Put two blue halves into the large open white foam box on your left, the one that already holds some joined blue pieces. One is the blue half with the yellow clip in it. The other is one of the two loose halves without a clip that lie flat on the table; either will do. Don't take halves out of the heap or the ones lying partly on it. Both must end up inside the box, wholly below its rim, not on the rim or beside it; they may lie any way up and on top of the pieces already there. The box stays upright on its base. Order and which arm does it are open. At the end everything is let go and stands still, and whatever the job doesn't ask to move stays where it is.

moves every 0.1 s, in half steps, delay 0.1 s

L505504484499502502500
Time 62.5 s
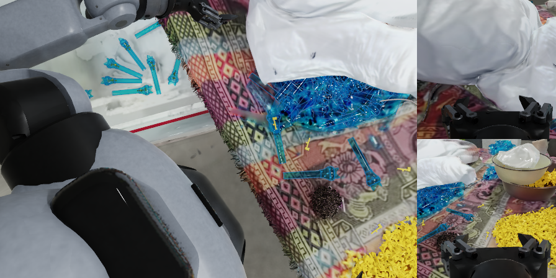C579 R586716222548558566581501441090e466672138 L515715373576556532538501408090e377668313

L511506469500502504500
L520510447499506506495e497470536
L528510433499508506495e499462548
L525516426498508508493
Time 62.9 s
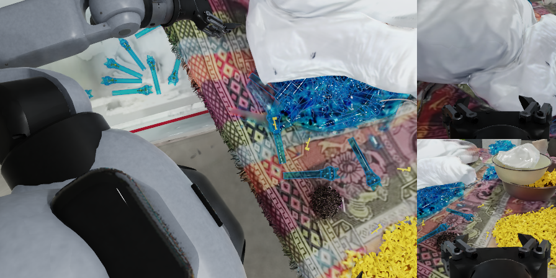C579 R586716222548558566581501441090e466672138 L518717365575559530536502407086e377666317

L526516425495508509500
L530512427496508507493e519482553
L532510426499508506494e524476565
L528514426499510509500
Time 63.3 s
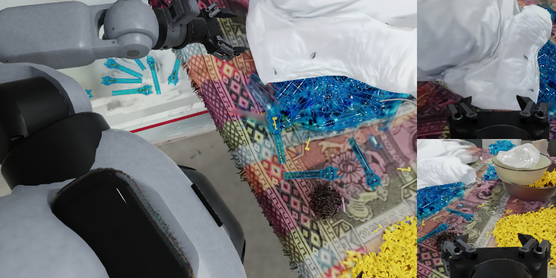C579 R586716222548558566581501441090e466672138 L522720353573564526533501406080e380664324

L529512424497510510494
L531510428496508507495e542516546
L533510429497508505500e547514546
L530512430498508508494
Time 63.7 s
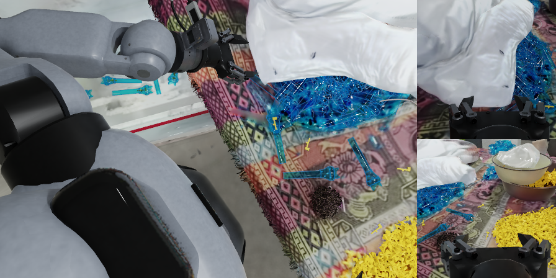C579 R586716222548558566581501441090e466672138 L528723338569569521527502404074e389667334

L532512426498508508494
L533510429499508506500e567512556
L531512428498510508494e572512555
L530512430498510508495
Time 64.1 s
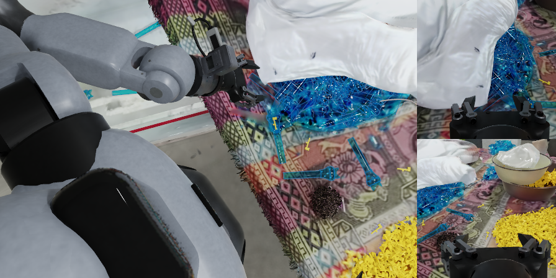C579 R586716222548558566581501441090e466672138 L534726324566573517523502403067e401671343

L532512431499508506500
L532514431496508507494
L532514431496508507494e590524528
L533512436499508506500e592526522
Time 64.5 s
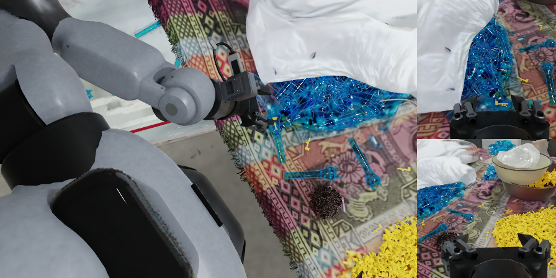C579 R586716222548558566581501441090e466672138 L540729310563577512519500402060e417677348

L533514433499508509494
L533514433499508509495
L533512433498508508500e590528498
L533514436498508508495e586522496
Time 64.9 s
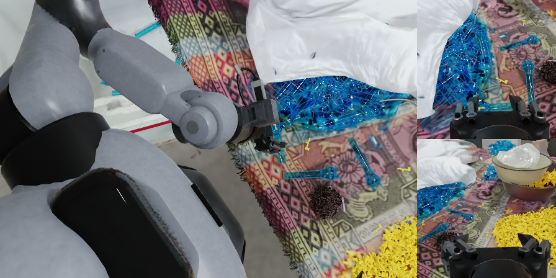C579 R586716222548558566581501441090e466672138 L545732297558581508513500401055e434684348

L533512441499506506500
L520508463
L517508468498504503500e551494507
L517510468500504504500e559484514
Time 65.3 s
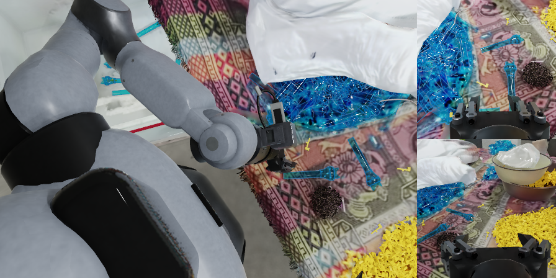C579 R586716222548558566581501441090e466672138 L550734287555583505510499401051e447687346

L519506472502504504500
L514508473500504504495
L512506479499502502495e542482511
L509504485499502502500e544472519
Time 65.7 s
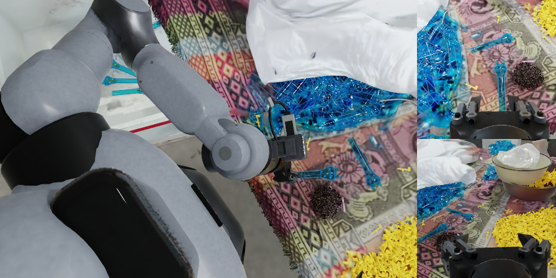C579 R586716222548558566581501441090e466672138 L553735282554584503509499400048e455686347

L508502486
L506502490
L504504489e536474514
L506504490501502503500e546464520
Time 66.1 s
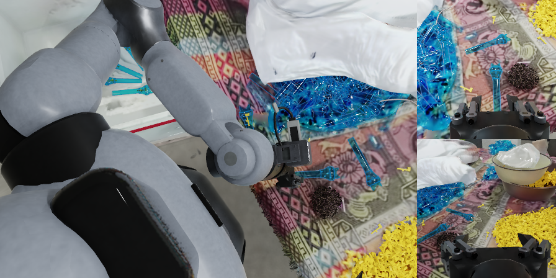C579 R586716222548558566581501441090e466672138 L554736279553585503508498400046e462683349

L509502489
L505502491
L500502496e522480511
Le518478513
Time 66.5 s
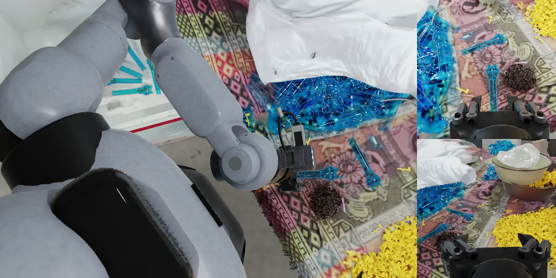C579 R586716222548558566581501441090e466672138 L555736278552585502507498400046e467679351

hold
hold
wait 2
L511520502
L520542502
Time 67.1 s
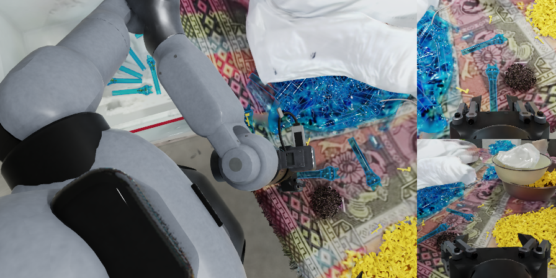C579 R586716222548558566581501441090e466672138 L556737278553585502506499400046e470676352

L523554504501500503493e527486502
L522554502501500503493e533480503
L524542507502500501493
L518538506
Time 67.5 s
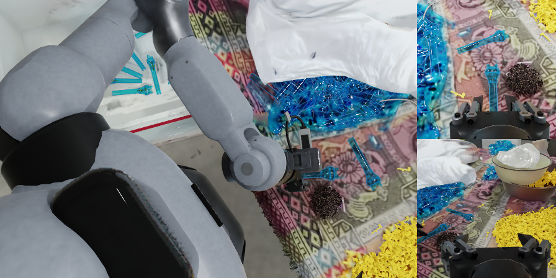C579 R586716222548558566581501441090e466672138 L560746278552586502506498400040e473675352

L514528504
L509522501e522486502
L505516499e525480505
L508508502
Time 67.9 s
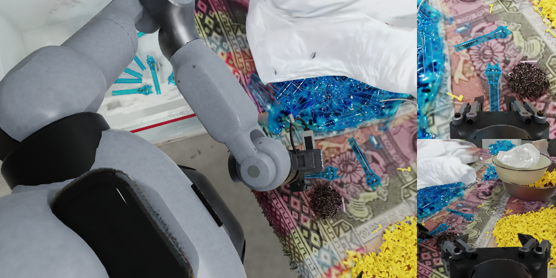C579 R586716222548558566581501441090e466672138 L563751278551586502507498400038e475675352

L504506500502500501462
L500504500500500500462
L497504498500500500474
L496502500500500500487
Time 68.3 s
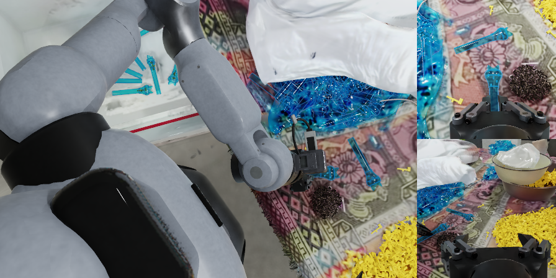C579 R586716222548558566581501441090e466672138 L564751279552586502506499400014e477673352

L496502500500500500487
L496502500500500500487
L495484501
L492466502
L489440507
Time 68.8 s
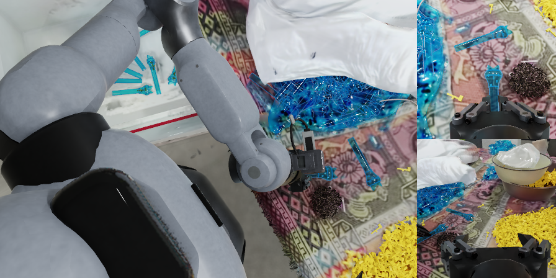C579 R586716222548558566581501441090e466672138 L562749278551586502507499400014e476671353

L485426514e499454530
L482428519e496446535
L481434524
L488462516
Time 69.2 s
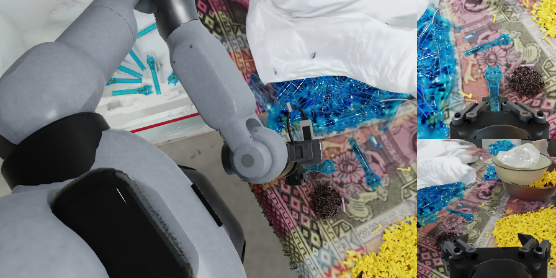C579 R586716222548558566581501441090e466672138 L557737282551586502507498400014e475665358

L500482504
L503496499
L503496502
L503496502
L503496502
L502496501
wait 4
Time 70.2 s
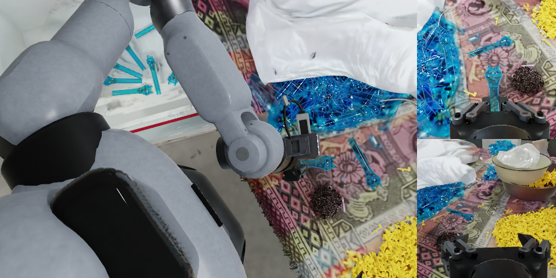C579 R586716222548558566581501441090e466672138 L557735283552586502507498400014e472662360

L485492517498496503490
L468486534495490504490
L458480547494486506490
L453482549493486508490e448460529
L453482551494484506490e441458528
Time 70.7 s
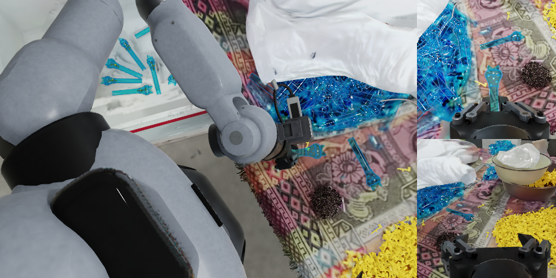C579 R586716222548558566581501441090e466672138 L550732290548588503514495401014e465659363

L450486552494484506490
L448490548492486505490
L451490550492486505490
L449494551491484507490
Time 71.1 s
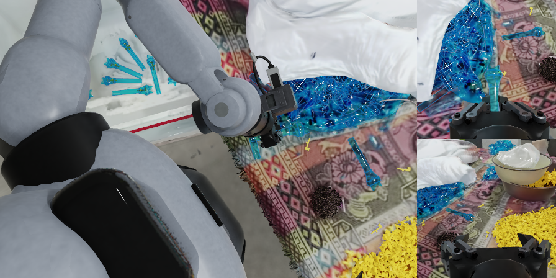C579 R586716222548558566581501441090e466672138 L539730302543590504526491404014e450651368

L453494551492484505490
L451494550494486506490
L450496549493486508490
L451496550491484507490
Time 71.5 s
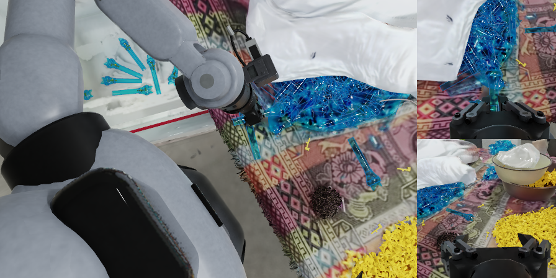C579 R586716222548558566581501441090e466672138 L529729312539592503537488408014e434644369

L451496555494484506490
L449496554494486506490
L450498549492486505490
L449498551494484506490
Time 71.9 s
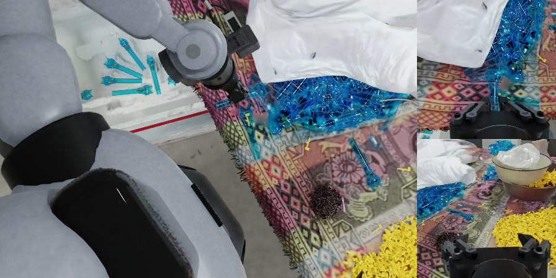C579 R586716222548558566581501441090e466672138 L521728322535594503546485412014e420638367

L444500551493484508490
L447500550493484508490
L446502552494484506490
L445502546494484506490
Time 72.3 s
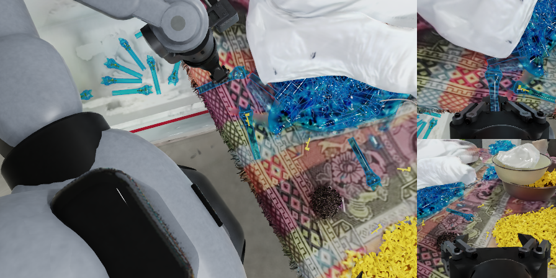C579 R586716222548558566581501441090e466672138 L510728332530595501555484418014e407631362

L442504547495482509490
L441506544499480509490
L439506543503478511490
L435508538503476511490
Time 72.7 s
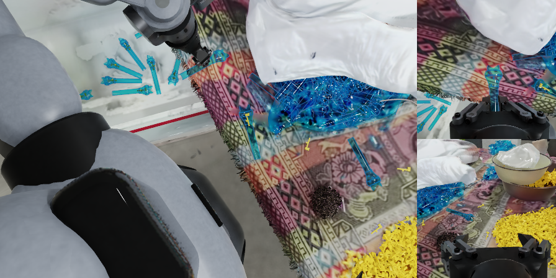C579 R586716222548558566581501441090e466672138 L497728342524597504568487428014e397625356

L437510535506476513490
L433512535509474517490
L435512527510474515490
L431512526510474515490
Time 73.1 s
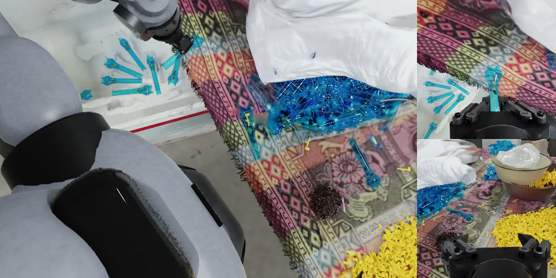C579 R586716222548558566581501441090e466672138 L485730351513598514581498442014e393622353

L428514523509474517490
L430516524509474517490
L429516521510474515490
L429518521510474515490e502486501
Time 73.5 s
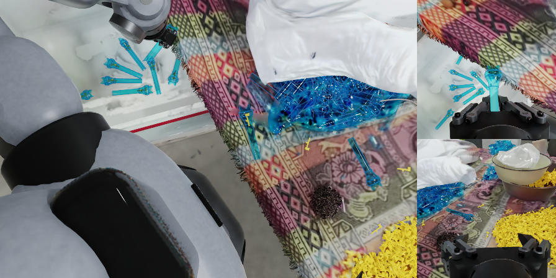C579 R586716222548558566581501441090e466672138 L473732356501598522589509456014e392621352

L428522520510474518490e508490507
L429524521510474518490
L434530514510474515490
L434536514511474516490
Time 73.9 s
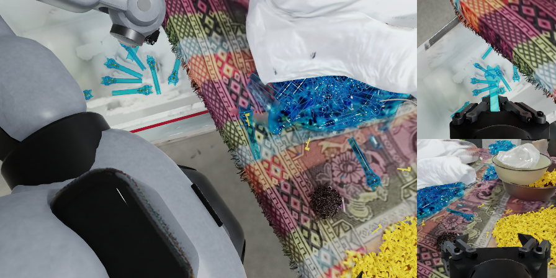C579 R586716222548558566581501441090e466672138 L458737361484594529595523478014e393620353

L435544508506490513490
L440550504502504508490
L436550502501506505490
L443554499499520502490
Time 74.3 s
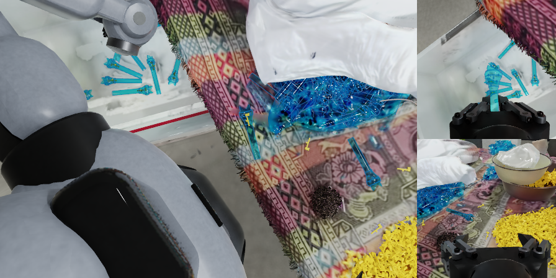C579 R586716222548558566581501441090e466672138 L449745363478592532594529481014e394620354

L446558496495532497490
L444560488492536498490
L447562487492536498490
L455566482492536498490
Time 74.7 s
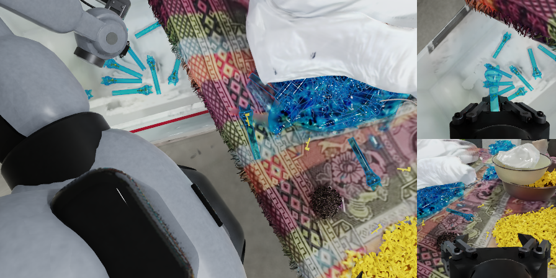C579 R586716222548558566581501441090e466672138 L440758362492594534586524455014e392616352

L454568484494536499490
L457570482493536496490
L460570481493534496490
L459570483492534498490
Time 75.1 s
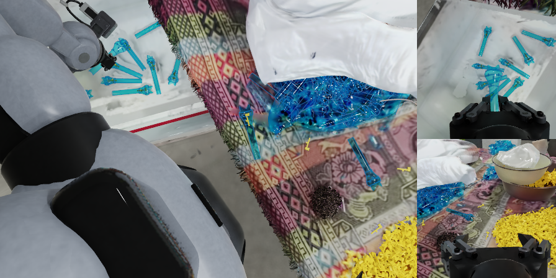C579 R586716222548558566581501441090e466672138 L434770359505595531572518433014e394618354

L462570482493536496490
L459570487495536497490
L458572484495536497490
L462570486493536496490
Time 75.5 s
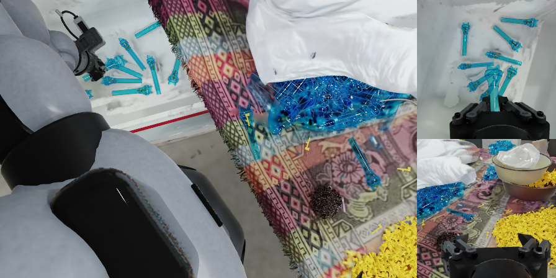C579 R586716222548558566581501441090e466672138 L429784356517595524552512415014e398625356

L460570485493536496490
L459570490495536497490
L460570485495536497490
L461568488496536495490e506564494
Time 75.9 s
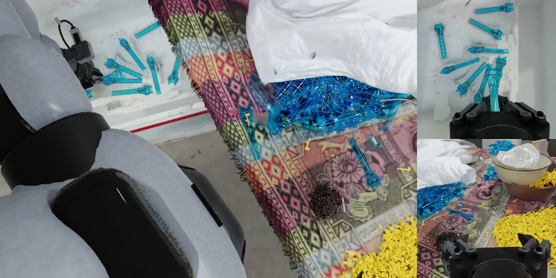C579 R586716222548558566581501441090e466672138 L424796353526595515531507405014e401634358

L461570488496538495490e503566488
L461570491496536495490
L466570491496536495490
L466570491497532498490
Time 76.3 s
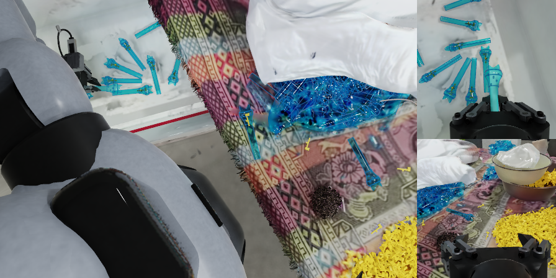C579 R586716222548558566581501441090e466672138 L418809350534594503505502400014e403648357

L465568493497526498490
L477542496498516499490
L478536498499510502490
L483538497498508499490
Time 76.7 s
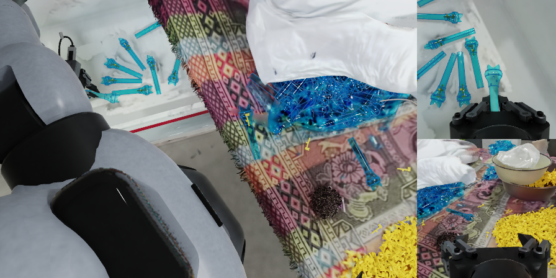C579 R586716222548558566581501441090e466672138 L414820349536593496489500401014e406660353

L486538492498506499490e496542475
L483530497e493530477
L488524500
L495522497500502500490
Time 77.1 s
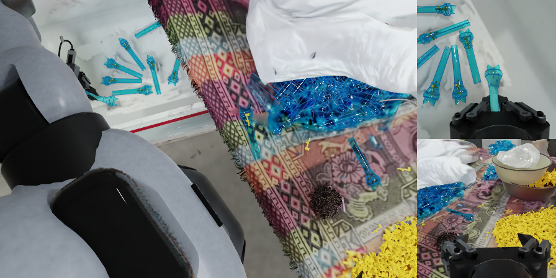C579 R586716222548558566581501441090e466672138 L411827348536593494486500401014e406667349

L496518495
L494512499
L495512497
L495516497
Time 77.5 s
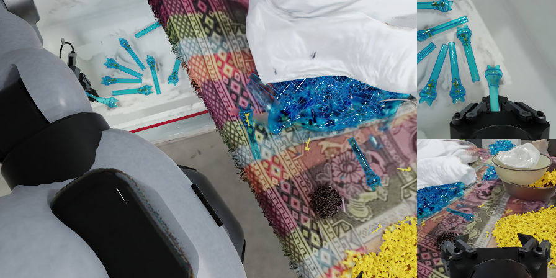C579 R586716222548558566581501441090e466672138 L411830348536593494485500401014e406671347

L498516496
L497510498e489510487
L497504498500500500521e487502490
L497502498500500500521
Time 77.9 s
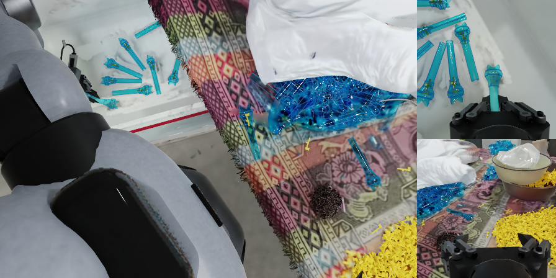C579 R586716222548558566581501441090e466672138 L411832347536593494485499401016e406673346

L497502498500500500518
L499502497500500500506
L499502495
hold
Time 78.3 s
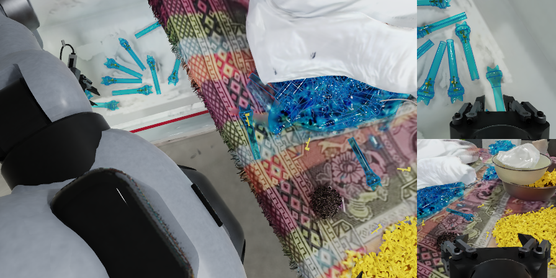C579 R586716222548558566581501441090e466672138 L410832347536593494484500401034e406673345

hold
hold
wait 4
L502484501
L502468501
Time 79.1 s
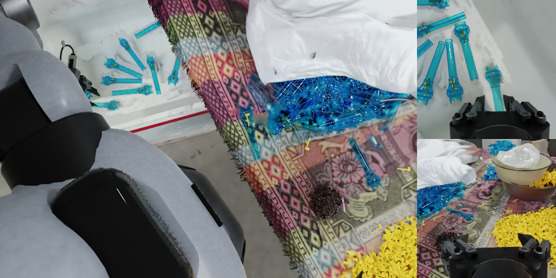C579 R586716222548558566581501441090e466672138 L410831347536593494484499401034e405671346

L504450505499504502500
L511440504
L532416509500510500500
L543396509498518499500
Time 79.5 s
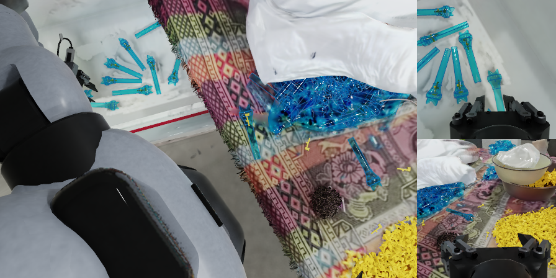C579 R586716222548558566581501441090e466672138 L411819348534594492480499402034e403658352

L553386517499518497500e476380528
L552388515499518497500e476384516
L557388513499518497500
L556388515499520497500
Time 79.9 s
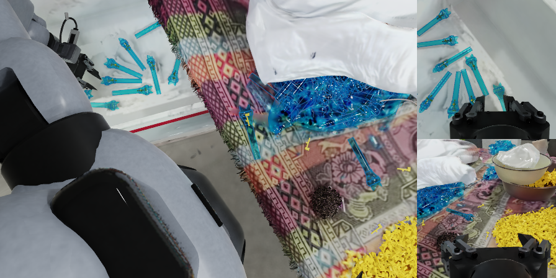C579 R586716222548558566581501441090e466672138 L418799352533594488468499405034e399638356

L558386516499520497500
L554386518499520497500
L554386518499520497500
L553388520501520498500
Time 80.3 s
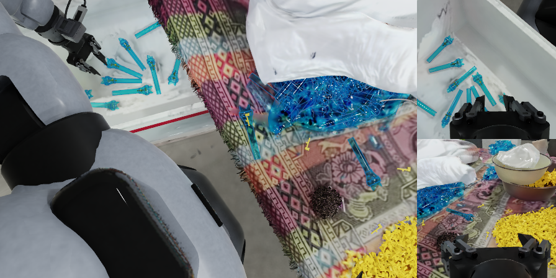C579 R586716222548558566581501441090e466672138 L428774356531593482453498412034e397615355

L557388518501522498505
L561388515501522498505
L570394507501522498500e508426479
L579400500501524498500e511436481
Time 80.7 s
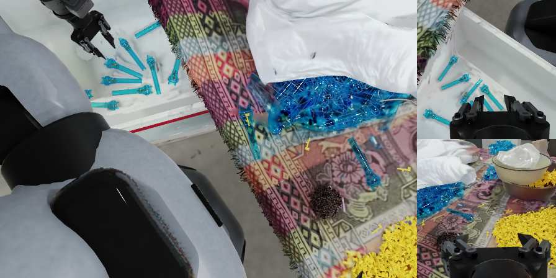C579 R586716222548558566581501441090e466672138 L439752359528593478440499420038e396599350

L587414482498524499500
L596422476501524498500
L591444473501520498500
L577460472501518498500
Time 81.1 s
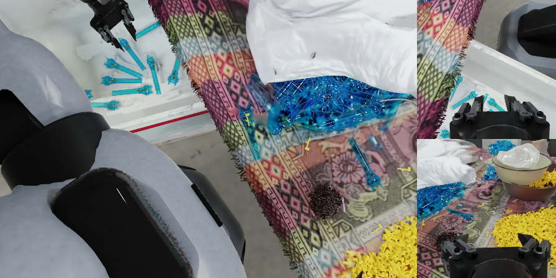C579 R586716222548558566581501441090e466672138 L454739356524593474429498429038e396593348

L568470471499516497500
L570476469499514497500
L568480468501512498500
L568482464501512498500
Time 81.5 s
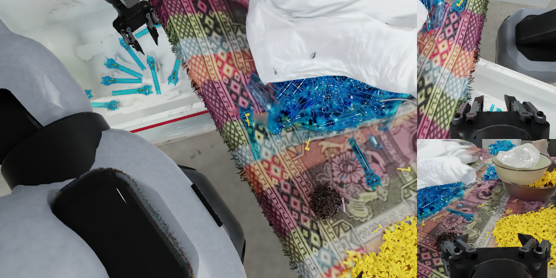C579 R586716222548558566581501441090e466672138 L467733351522593471423499437038e396596349

L568482464498512499500
L570484465498512499500
L571484467501512498500e507554523
L569484462501512498500e510564522
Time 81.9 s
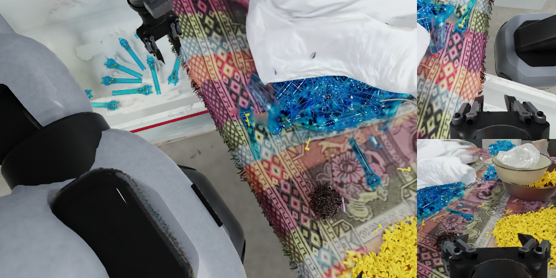C579 R586716222548558566581501441090e466672138 L480731344519593470418498443038e396607352

L564488459499514497500
L567490458499514497500
L566492460499514497505
L569492455499516497505
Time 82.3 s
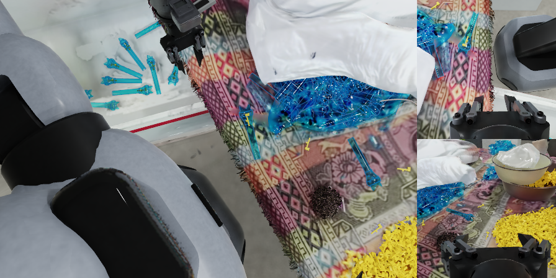C579 R586716222548558566581501441090e466672138 L492729337516593468413498451039e398625357

L565494457499516497500
L567498454499514497500
L561504457501514498500
L559506451498514499500
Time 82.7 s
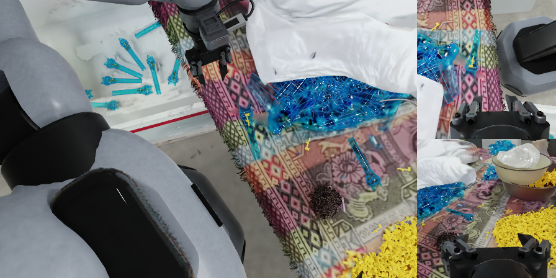C579 R586716222548558566581501441090e466672138 L504730328513593467408499461042e407649358

L557510455498512499500
L555514458498512499500e569536513
L532508473500508500500e545502518
L525508482502506501500
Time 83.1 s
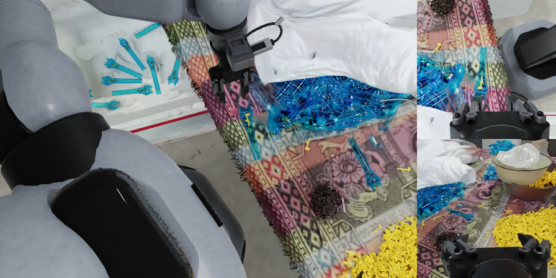C579 R586716222548558566581501441090e466672138 L515732319510593465405499470042e420662360

L527510479500506500500
L526510476
L521508484499504502500e534492513
L517508487e532482517
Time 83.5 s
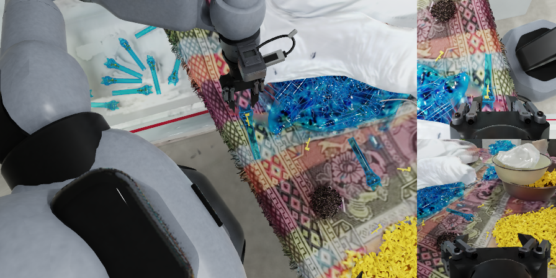C579 R586716222548558566581501441090e466672138 L520734315509593464404499473042e427664361

L516506493502504501500
L511506490
L509504493
L506504494e514482511
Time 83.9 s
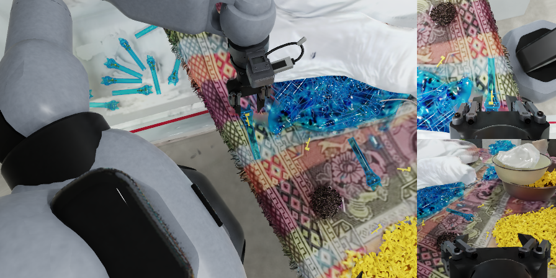C579 R586716222548558566581501441090e466672138 L523735313508593464403499475042e431662362

L509504493502502501500e518478513
L508504498
L508502498
hold
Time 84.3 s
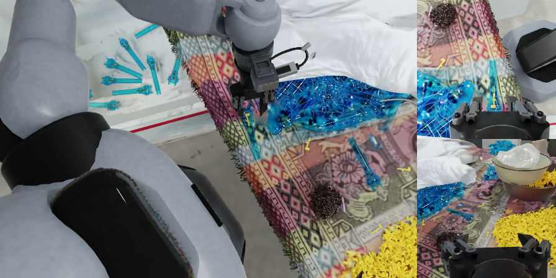C579 R586716222548558566581501441090e466672138 L525736311507593464403499476042e434660364

Le500488504
Le500488504
L498500503
hold
